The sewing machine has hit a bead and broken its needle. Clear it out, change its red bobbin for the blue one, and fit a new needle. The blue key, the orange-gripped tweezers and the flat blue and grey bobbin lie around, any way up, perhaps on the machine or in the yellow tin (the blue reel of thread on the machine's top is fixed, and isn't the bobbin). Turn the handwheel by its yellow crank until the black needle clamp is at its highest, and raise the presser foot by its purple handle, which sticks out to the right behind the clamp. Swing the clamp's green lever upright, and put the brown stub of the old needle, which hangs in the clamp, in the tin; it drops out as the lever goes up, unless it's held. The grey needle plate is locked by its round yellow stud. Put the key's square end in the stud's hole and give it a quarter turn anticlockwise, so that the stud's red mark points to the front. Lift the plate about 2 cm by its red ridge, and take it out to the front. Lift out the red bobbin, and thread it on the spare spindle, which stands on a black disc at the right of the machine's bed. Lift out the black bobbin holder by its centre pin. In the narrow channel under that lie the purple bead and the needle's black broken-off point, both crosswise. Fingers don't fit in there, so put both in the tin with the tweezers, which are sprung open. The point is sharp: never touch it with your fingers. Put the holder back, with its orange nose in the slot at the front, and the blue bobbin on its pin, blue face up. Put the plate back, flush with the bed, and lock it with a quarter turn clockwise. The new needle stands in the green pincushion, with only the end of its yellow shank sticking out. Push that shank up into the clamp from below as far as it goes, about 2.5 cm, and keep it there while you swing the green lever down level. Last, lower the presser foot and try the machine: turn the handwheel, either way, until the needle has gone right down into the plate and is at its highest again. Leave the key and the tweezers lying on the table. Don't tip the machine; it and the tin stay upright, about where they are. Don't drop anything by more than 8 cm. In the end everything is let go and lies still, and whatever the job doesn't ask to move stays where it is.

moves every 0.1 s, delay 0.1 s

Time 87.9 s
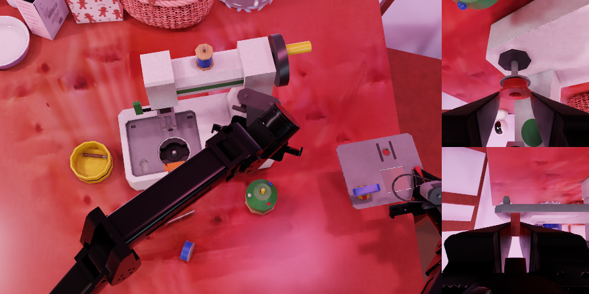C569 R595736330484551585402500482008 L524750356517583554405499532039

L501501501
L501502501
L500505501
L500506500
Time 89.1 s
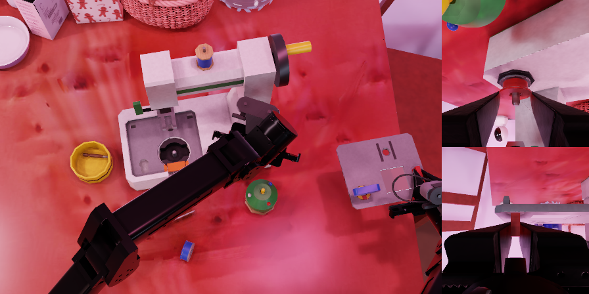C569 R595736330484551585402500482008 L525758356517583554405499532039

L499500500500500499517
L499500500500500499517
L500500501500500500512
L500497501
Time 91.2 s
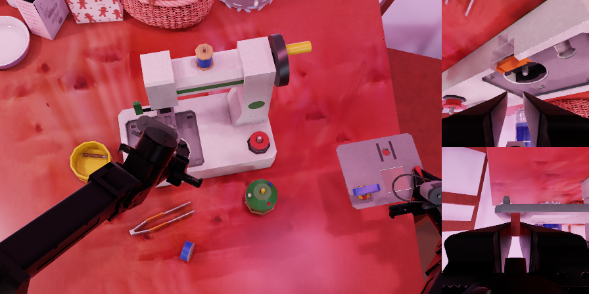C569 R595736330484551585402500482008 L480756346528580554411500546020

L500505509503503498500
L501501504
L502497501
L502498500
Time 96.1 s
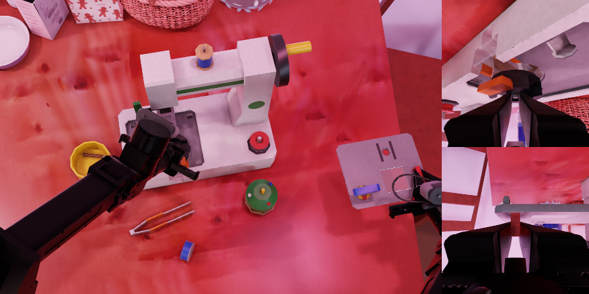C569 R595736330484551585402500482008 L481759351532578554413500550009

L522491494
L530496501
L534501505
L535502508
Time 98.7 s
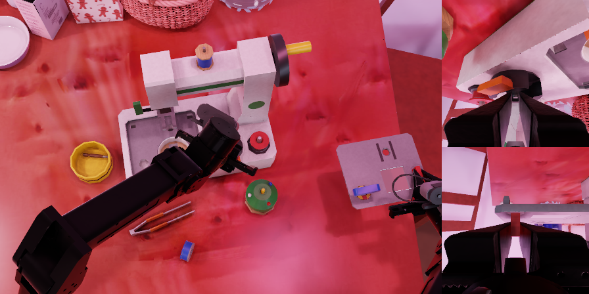C569 R595736330484551585402500482008 L509758353532578554414501550010

L499500501500499501509
hold
hold
L498502500
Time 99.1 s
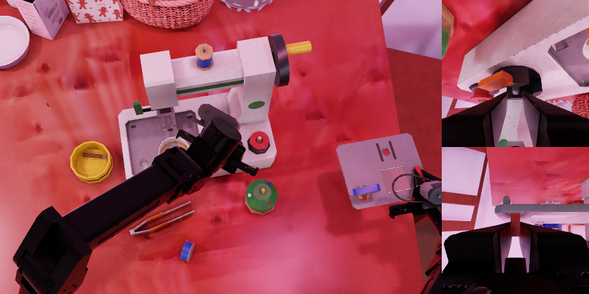C569 R595736330484551585402500482008 L509757353532577555414500550020

L495492495
L492482489
L487476484497493497505
L484479482494486494505
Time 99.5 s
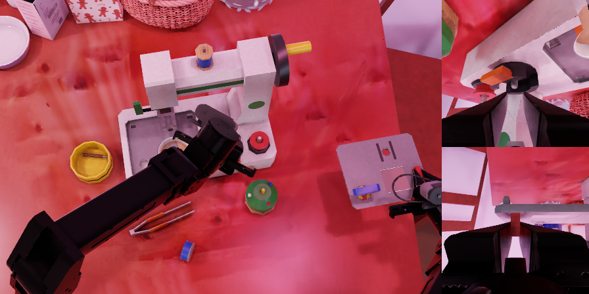C569 R595736330484551585402500482008 L507753351531578554413501549021

L479489480489476491507
L475496479485469488500
L473501478483465487505
L472502479483464486500
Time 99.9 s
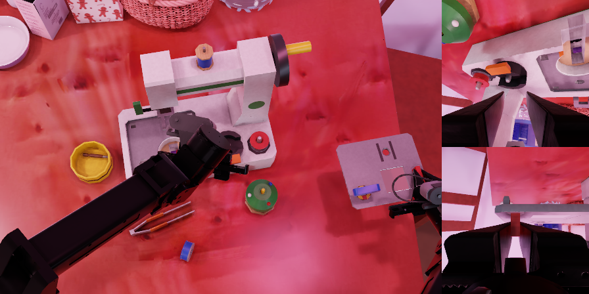C569 R595736330484551585402500482008 L500748343526581552404518520029

L472504479483463486505
L472505479483463486500
L472506479483463485505
L473507479483464485500
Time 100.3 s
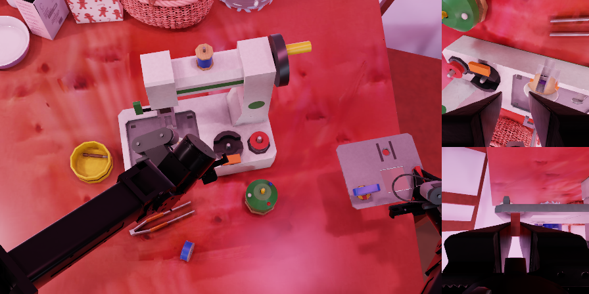C569 R595736330484551585402500482008 L490749335519587545411534470035

L474508479482464485500
L474508479482464486500
L474509479482464486505
L475510478483464486505
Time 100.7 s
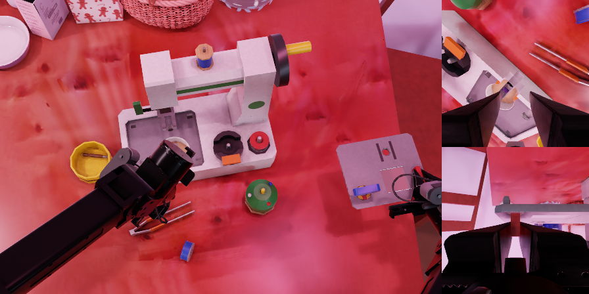C569 R595736330484551585402500482008 L481752328518592534442538428038

L476512479483464486500
L478512480482464486500
L480513482483464485500
L481514482483464485500
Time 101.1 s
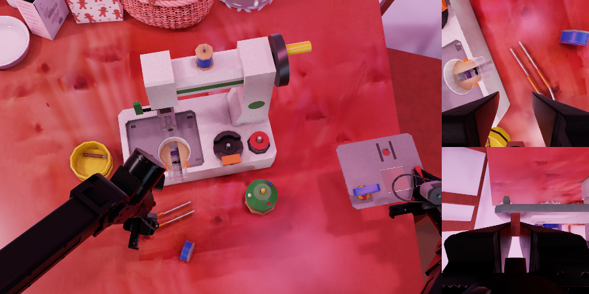C569 R595736330484551585402500482008 L472757320523595523488526404042

L484516484483466486500
L487517486484467486500
L494518491488475489500
L499517495492483493500
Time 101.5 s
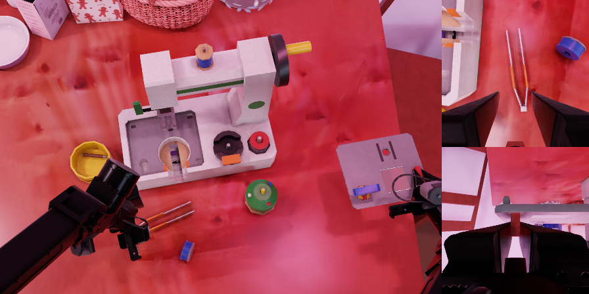C569 R595736330484551585402500482008 L466763315531594516532506405042

L501510498496492496500
L500504498498497499500
L499501498
L498501497
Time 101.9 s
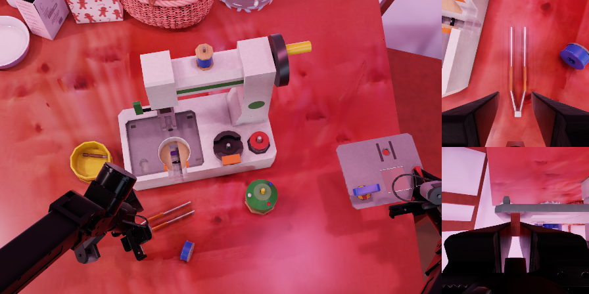C569 R595736330484551585402500482008 L466766315534593516542501409042

L499501497
L499501496
L499501497
L499501497
L498501497
L498500497
L498501497
L498501497
L499501497
L502509497
L504518497498500500500
L505521497
L506518498
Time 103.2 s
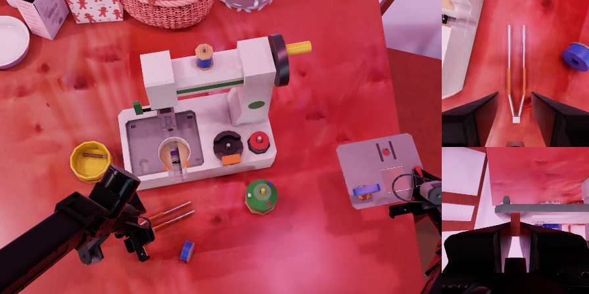C569 R595736330484551585402500482008 L468771315534593515541500409042

L505514499
L504513500
L501508499499500500495
L499504497499500500495
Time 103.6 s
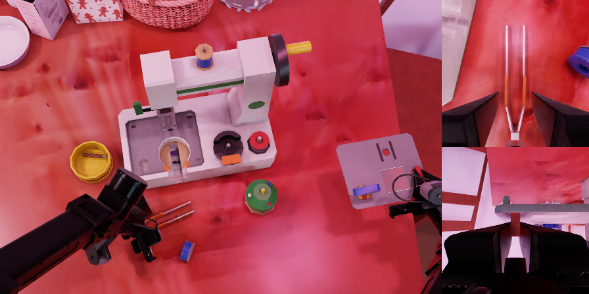C569 R595736330484551585402500482008 L470776315534593515541500409041

L498502497499500500495
L498501497499500500495
L498501497499500500495
L498501496499500501495
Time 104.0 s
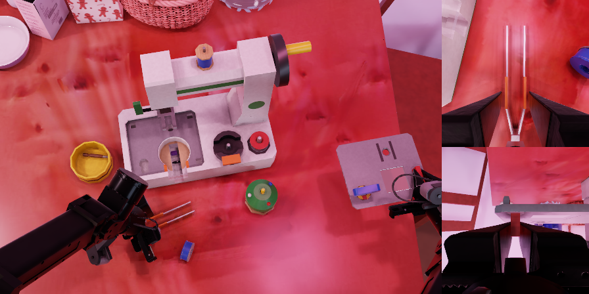C569 R595736330484551585402500482008 L470776315535593515541500409034

L498501497498500501495
L498501497498500501495
L497501496499500501495
L497501496499500501495
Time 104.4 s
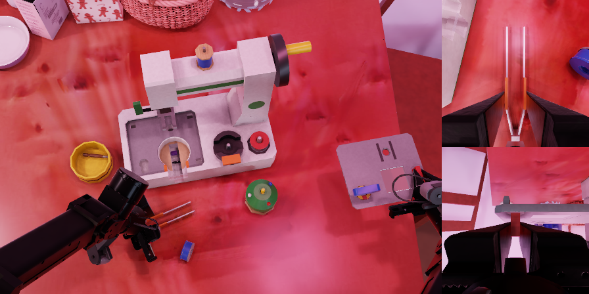C569 R595736330484551585402500482008 L470776315535592515541500409027

L497501496499500501495
L498501497
L498501497
L498501497499500501508
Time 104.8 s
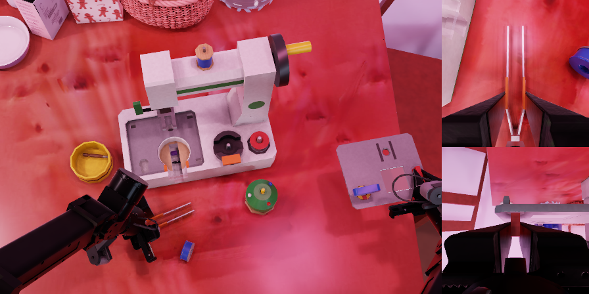C569 R595736330484551585402500482008 L470776315535593515541500409024

L498501497
L498501497
L498501497
L498501497
L498501498
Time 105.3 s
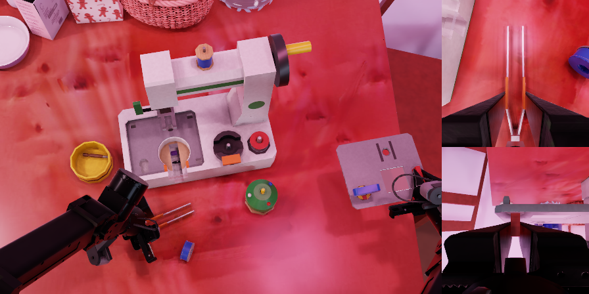C569 R595736330484551585402500482008 L470776315535593515541500409024

L498501499
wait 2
L499493500
L500485500
L504476503504506498500
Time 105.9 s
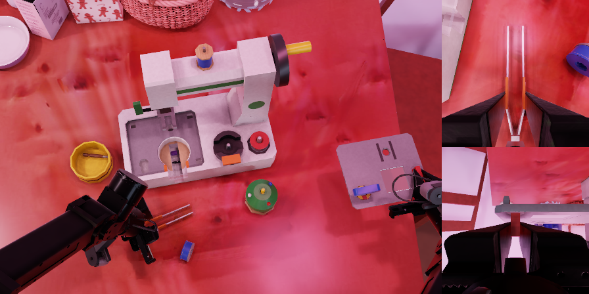C569 R595736330484551585402500482008 L470775314534593514541499409024

L507472506507512496500
L510474509511522495500
L512477512515528494500
L513479513519531494500
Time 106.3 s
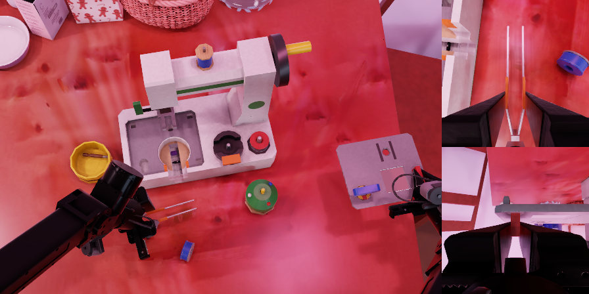C569 R595736330484551585402500482008 L472766317540590517525507403024

L514478515522532493500
L514478517523531493500
L514479517524531494500
L513479517526530495500
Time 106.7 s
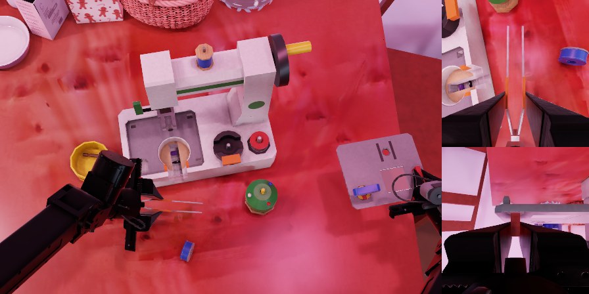C569 R595736330484551585402500482008 L475759321553582520489530405024

L512480518528529495500
L510480518529528496500
L510479518530527496500
L509479517531527497500
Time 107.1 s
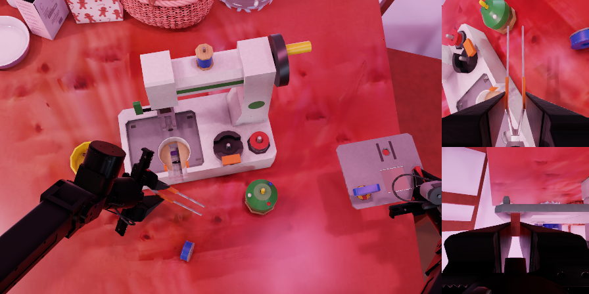C569 R595736330484551585402500482008 L478754327564573524461557428024

L509479517532526497500
L508480517533525497500
L507480517533524498500
L506480516534523498500
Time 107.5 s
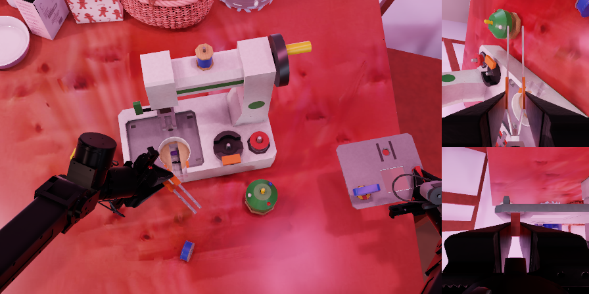C569 R595736330484551585402500482008 L480749332572563528446577466024

L505480516535523498500
L504480515536522499500
L504481514536521500500
L503480513537520500500
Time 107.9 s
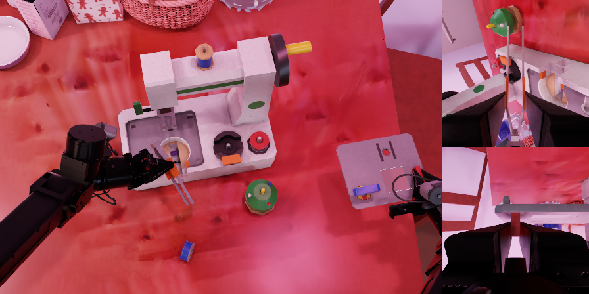C569 R595736330484551585402500482008 L480744336580553530442581512024

L502481513538520500500
L502482512538519500500
L501484511538518500500
L500485510538517501500
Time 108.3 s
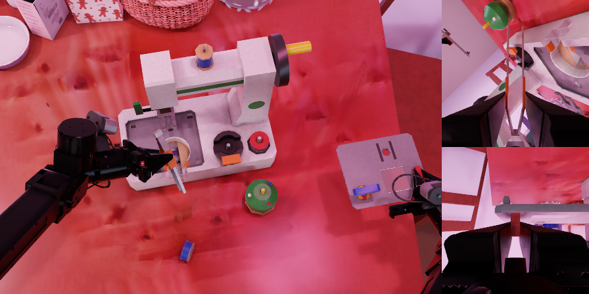C569 R595736330484551585402500482008 L480740340585542531448565556024

L499486510539517501500
L499488509539516501500
L499489508539515501500
L498492509538514502500
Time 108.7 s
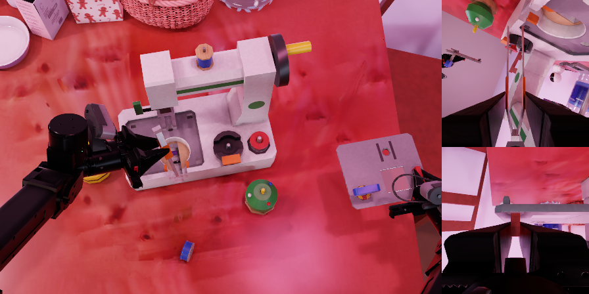C569 R595736330484551585402500482008 L478737344590532531459531586024

L498495509537513502500
L499502509525509501500
L501507510513505499500
L501510509506503498500
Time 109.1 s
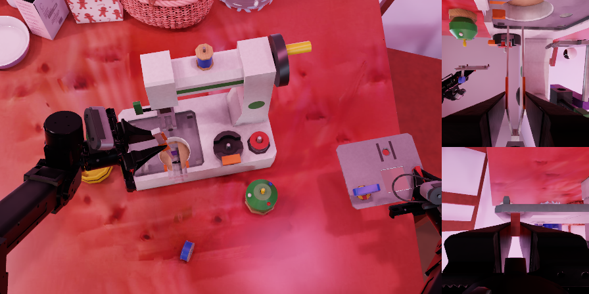C569 R595736330484551585402500482008 L477739347592525530469500595024

L500509508505502498500
L500508507504502499500
L500508507504502499500
L501503504504502498500
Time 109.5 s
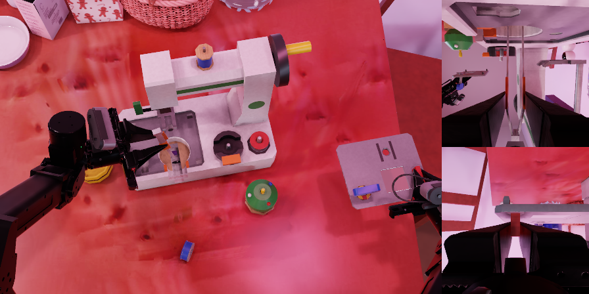C569 R595736330484551585402500482008 L477745350592525530470498595024

L501497502504502498500
L501494500503502498500
L501495500502502499500
L501495500502502499500
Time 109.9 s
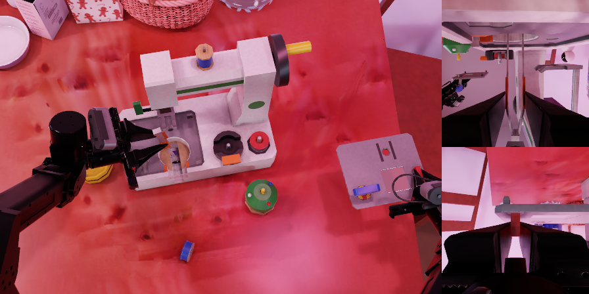C569 R595736330484551585402500482008 L477747351592524530470497595024

L501496500503502499500
L501495499503502498500
L501495500503502498500
L501496500502502499500
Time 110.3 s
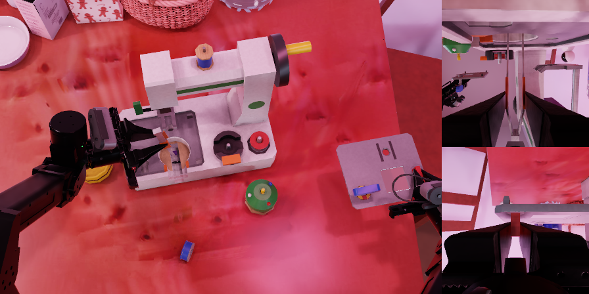C569 R595736330484551585402500482008 L477746351592524530470497595024

L501496499
L501496499
L501496500503501498500
L501495500503501498500
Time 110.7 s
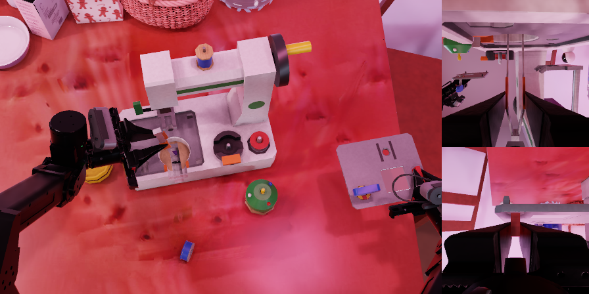C569 R595736330484551585402500482008 L477747351592524530470497595024

L501495500503502499500
L501496500
L501496500
L501496500
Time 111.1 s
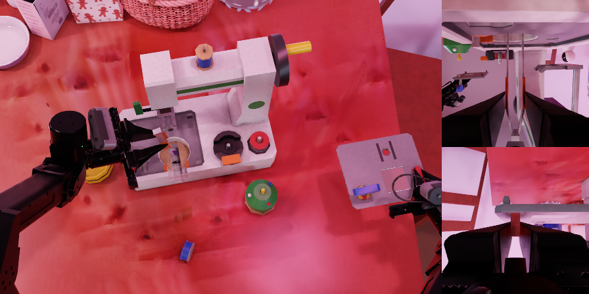C569 R595736330484551585402500482008 L477747351592524530470497595024

L501495500
L501496500
L501497500
L501497500
L501497500
L501497500
L501497500
L500502501
L500506502502501498500
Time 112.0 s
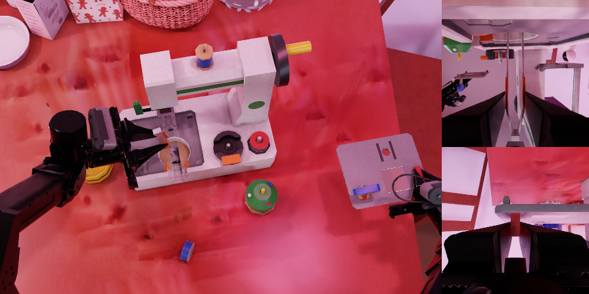C569 R595736330484551585402500482008 L477746351593524529471496596024

L500509503
L500510502502501498500
L500509502
L500509502
